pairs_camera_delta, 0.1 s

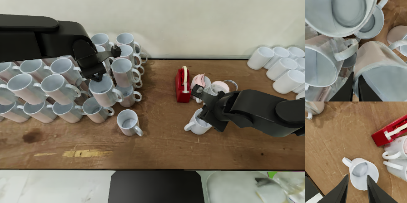R 171 40 463, -24 15 96, 57 -78 27, 31. L -201 -85 502, -4 45 89, 51 78 -37, 7. Base. Camera 593, 0 -50 -87

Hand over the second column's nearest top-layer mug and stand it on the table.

R: position x=-6 y=-6 z=-5 rotation rx=+5.1 ry=-3.8 rz=+5.5 grip=+1 | L: position x=+30 y=+1 z=-2 rotation rx=-0.5 ry=+2.7 rz=+4.2 grip=-7
